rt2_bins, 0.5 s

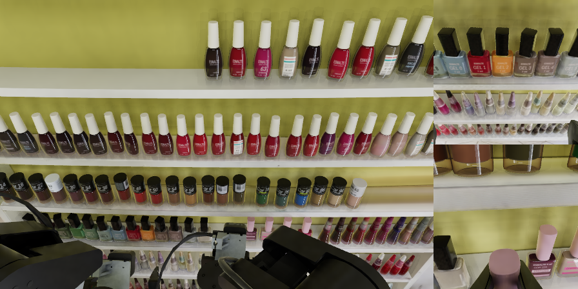R 432 -31 -55, 98 -7 -17, -7 -100 1, 16. L 357 170 -69, 93 0 -37, 0 -100 0, 97. Camera 66 -16 503, 77 3 -63, 2 -100 -1

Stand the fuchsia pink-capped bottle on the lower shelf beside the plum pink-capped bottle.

0 162 123 115 129 125 130 229 128 128 128 128 128 128 1
